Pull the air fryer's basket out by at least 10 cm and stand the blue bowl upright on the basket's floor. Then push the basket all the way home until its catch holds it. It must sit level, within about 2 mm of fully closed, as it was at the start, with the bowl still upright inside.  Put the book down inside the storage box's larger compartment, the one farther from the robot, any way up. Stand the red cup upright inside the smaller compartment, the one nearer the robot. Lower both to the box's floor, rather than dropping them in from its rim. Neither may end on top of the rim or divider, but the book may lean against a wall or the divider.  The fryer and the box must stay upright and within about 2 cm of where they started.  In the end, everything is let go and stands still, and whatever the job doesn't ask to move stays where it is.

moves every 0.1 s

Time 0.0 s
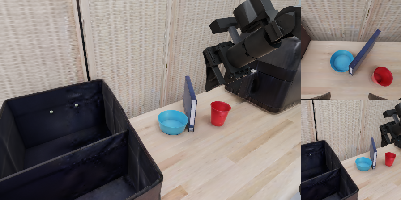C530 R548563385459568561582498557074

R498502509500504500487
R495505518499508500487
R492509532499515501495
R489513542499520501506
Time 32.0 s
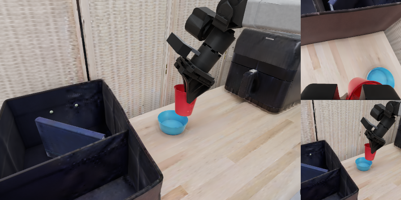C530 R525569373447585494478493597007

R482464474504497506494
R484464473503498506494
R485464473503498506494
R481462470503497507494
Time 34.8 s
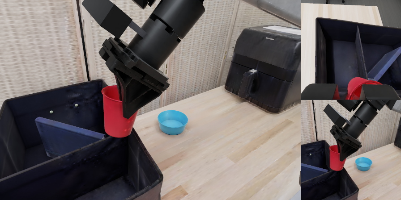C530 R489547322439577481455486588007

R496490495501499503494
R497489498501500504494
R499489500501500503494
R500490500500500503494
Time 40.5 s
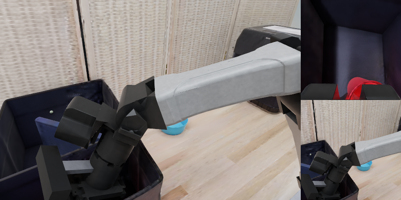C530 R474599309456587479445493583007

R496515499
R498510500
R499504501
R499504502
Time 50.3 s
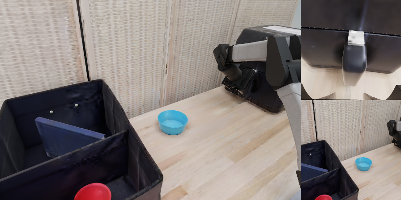C530 R600602453568559544557496418053

R515476510507504499500
R516477509506504499500
R516477509506503499500
R514477510506503499500
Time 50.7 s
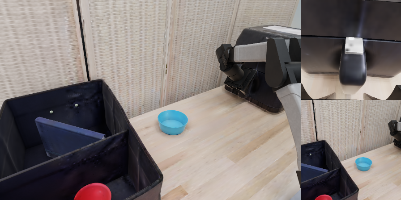C530 R604603455570558542554496416053

R511476508506502499500
R510475508506502499500
R510475508506501498500
R511475510506501498500
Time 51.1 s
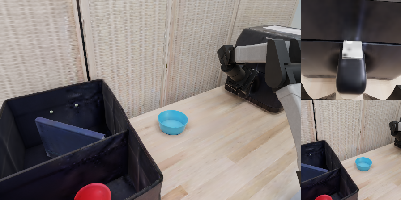C530 R606604456570558542553496415053

R512475510506502498500
R510475510507502499500
R508474508507501499500
R505473506506501499500
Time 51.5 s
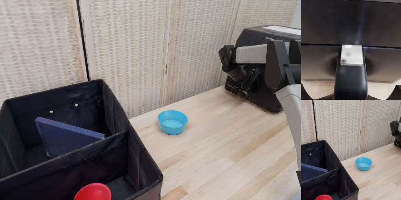C530 R608605457571557541552496415053

R504473506506501499500
R504473506506501499500
R504473505506501499500
R504476504505500499500
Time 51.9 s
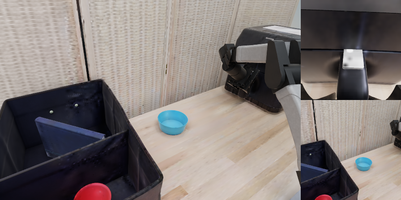C530 R608603458571556542552498415053

R503480502504500499500
R502481502504500500500
R501482502504500500500
R500483502504500500500
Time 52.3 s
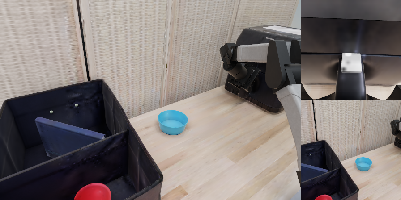C530 R609601458572555542552498415053

R499485502504500500500
R499491502
R499498501
R499505500
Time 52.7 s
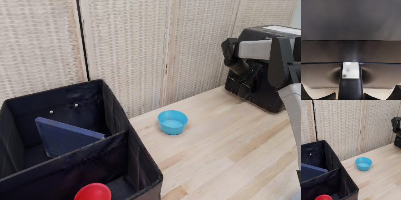C530 R609596459572553544552501414053

R499507499
R499507499
R499507499
R499506499
R499506499
R499506499
R499506499
R499506499
R499506499498500500460
R499506499498500500460
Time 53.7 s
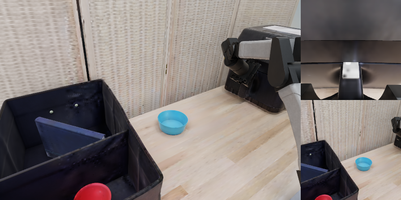C530 R609596459572553544552501415035

R500505499498500500460
R500505500499500501471
R500505500499500501471
R499505500499500501471
R494505497
R490505494
R482505489
R475506483
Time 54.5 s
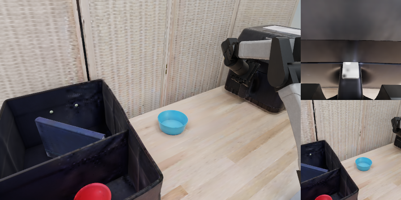C530 R609596459572553544552500415030

R463506476
R451506469
R453506470498500503490
R442506465497499504490
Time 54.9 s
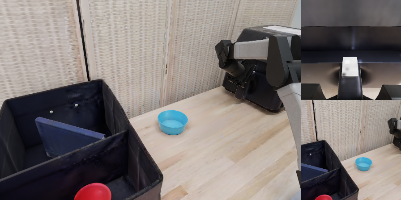C530 R602596455575550544550500414030

R444507465497499504490
R458505470497499505490
R457505469496498506490
R454504468496497507490
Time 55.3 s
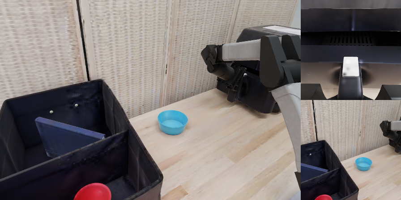C530 R592597449577548543548500413029

R458503470496497507490
R453504468496496507490
R452504468496496507490
R457503470496496507490
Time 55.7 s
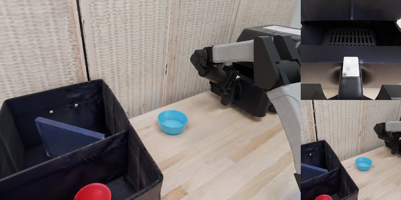C530 R583598443577547543549500413029

R461507473497497505490
R467510477498497503490
R472512481499498502490
R476514484499498501490
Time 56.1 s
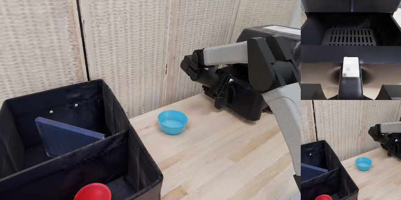C530 R575600438577545544550500413029

R480514487
R483514489499499501490
R485513489499499501490
R486514490499498501490
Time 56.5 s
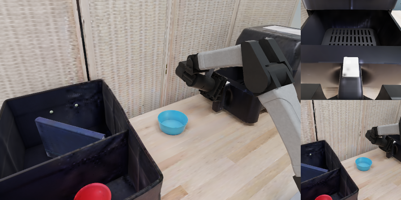C530 R572602437579541545549500413029

R486513490499498501490
R487513491
R488511492498498503490
R489509493498498504490
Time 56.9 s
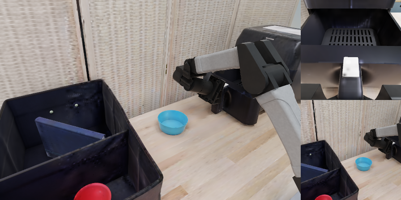C530 R571604436580538546550501413029

R490507493497498504490
R490507494497499504490
R490507494497499504490
R490507494497499504490
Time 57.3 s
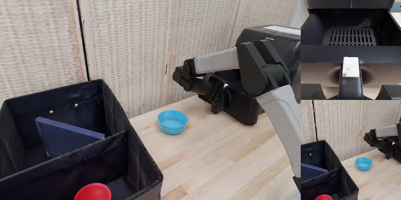C530 R571604435580538546550501413029

R491506495497499504490
R492506496498499504490
R493506497498499504490
R494505497498499503490
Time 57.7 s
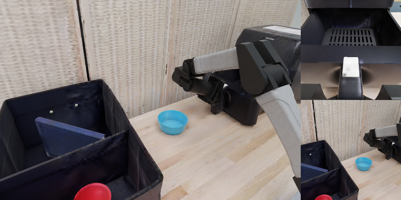C530 R571604435580538546550501413029

R495505498498499503490
R495505498498499503490
R495505498498499503490
R495505498498499503490
R495505498498499503490
R495505498498499503490
R495505498498499503490
R496504498498499503490
R496504498498499503490
R496504498498499503490
R496504499499499503490
R497504499
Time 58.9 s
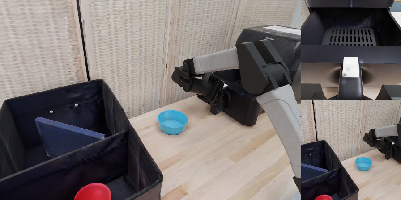C530 R570604434579539547550500414029

R497504499
R498504500
R498504500
R498504500
R498504500
R498504500
R498504500
R498504500
R498504500
R498504500499500502527
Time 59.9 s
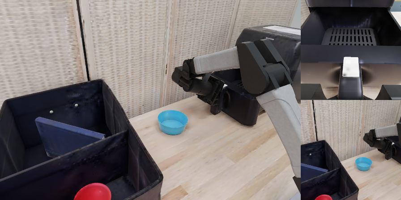C530 R570604434579539547551500414029

R498504500499500502527
R497504500499500502526
R510491506504502494506
R518481509508504489500
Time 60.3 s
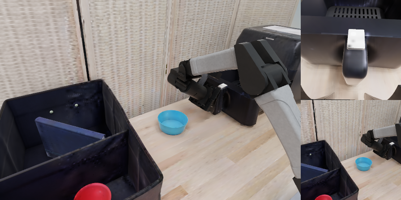C530 R561611430570555545554500416056

R517478507509505487500
R507473502509504486500
R498470497508503486500
R491466488508500489500
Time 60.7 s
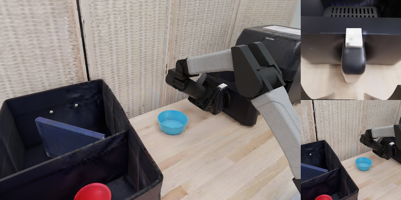C530 R558610429572555543551501414055

R486464481508497491500
R493466483507497492500
R495460483508496495500
R494453484510494500500
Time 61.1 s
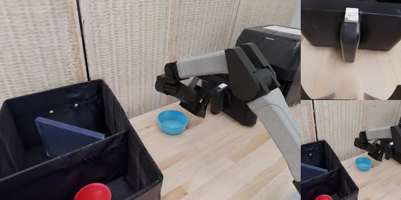C530 R550611419569558544555497417055

R490449482511493503500
R494453493513495501500
R488459495513493502500
R487467492512493503500
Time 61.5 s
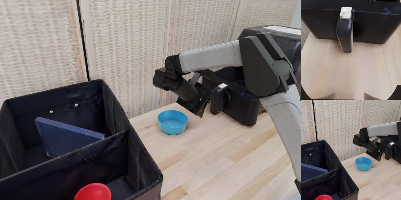C530 R544605410560565547560502420055

R486469484510492504500
R480468484511491507500
R477467486512490508500
R480470490512491508500
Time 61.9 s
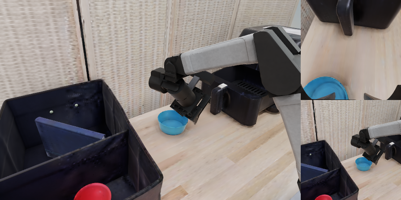C530 R535603399547573550567508426055

R490473500512495504500
R494476505512497502500
R496478508513497501500
R498479507513497501500
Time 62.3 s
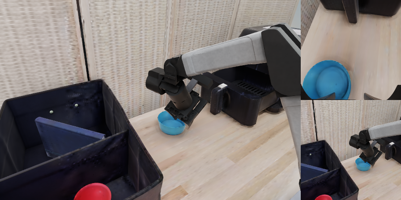C530 R529605394537578551570512430055

R498477507513497500500
R499474511514498500500
R501474514515499499500
R504475514514500499500
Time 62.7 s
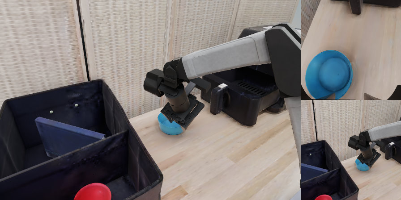C530 R525605391531580552572516432055

R506475513514500498500
R506475513514500498500
R506475513514500498500
R507474516514501497500
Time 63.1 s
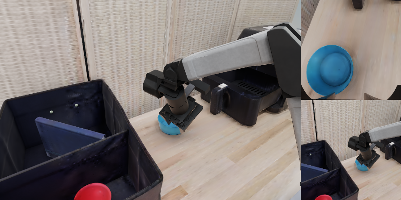C530 R523606389528581551573517433055

R510473518515501496500
R512473519515502495500
R513473519515502495500
R513473519515502495500
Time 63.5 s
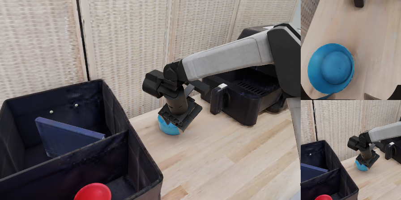C530 R522606389527581552573518434055

R514473519515502495500
R514475518514502494500
R514481517513502493500
R513489515510502492500
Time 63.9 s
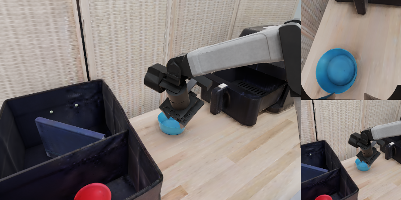C530 R523601391526578556572523435055

R512494513508502493500
R509495510507502494500
R507497508505502495500
R505498506504502497500
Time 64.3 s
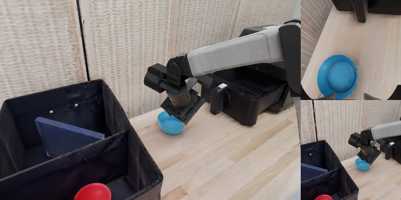C530 R525599393530574560573523436055

R503500503
R501501502
R500502500
R500502500
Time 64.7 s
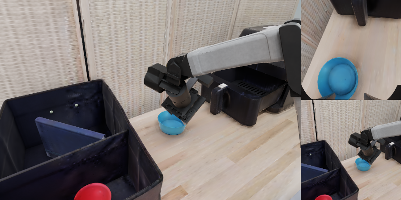C530 R525599394531572562573524436055

R500502499
R500503499
R500503499
R500502499
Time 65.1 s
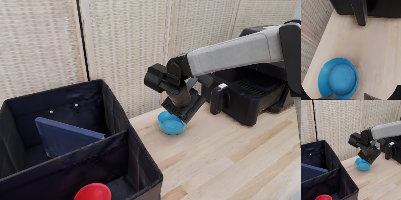C530 R525599394531572562573524435055

R500502499
R499502499
R499502499
R503508505499499500485
R508513510499499500485
R512522515499499500495
R516527518499499499507
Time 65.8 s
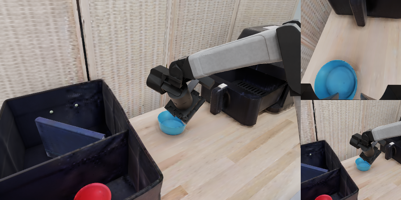C530 R528602396532572561572523435041

R513525518
R506522514
R501520510500497502500
R499518507500497502500
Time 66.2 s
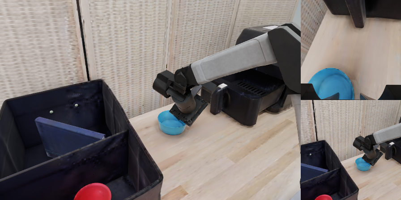C530 R532608400533572561572522435040

R500517506
R500514505
R500513504
R500513503
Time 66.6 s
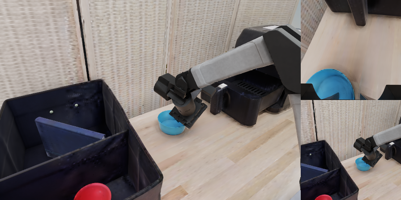C530 R532611402531572562573523435040

R501514502
R502515502
R502512501
R502509501
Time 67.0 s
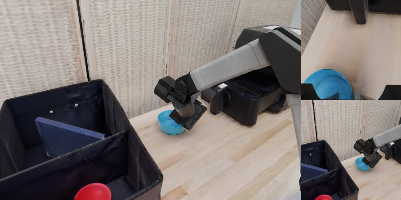C530 R532614402531572562573523436040

R501506500
R501505500
R502505499
R502506499
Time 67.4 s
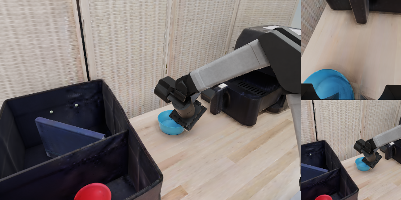C530 R532614402531572562573524436040

R502505499
R501503500
hold
hold
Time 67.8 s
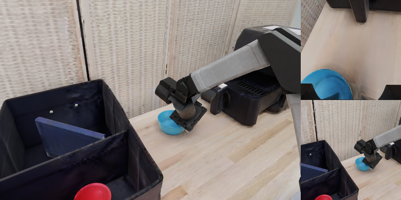C530 R532615402530573561573523436040

hold
hold
hold
R500500499500501500460
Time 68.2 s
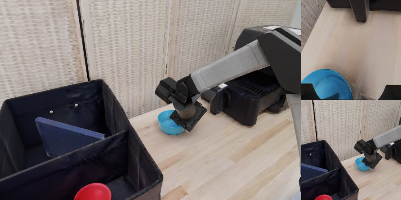C530 R532615402530573561573523436033

R500500500500501500460
R500500500500501500474
R500500500500500500495
R501500499
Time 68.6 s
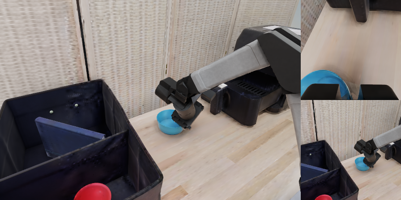C530 R532615402530573561573524436004

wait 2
R502487500
R503475501
R513455507501501499496
R522436514503502500496
R530420523506503501496
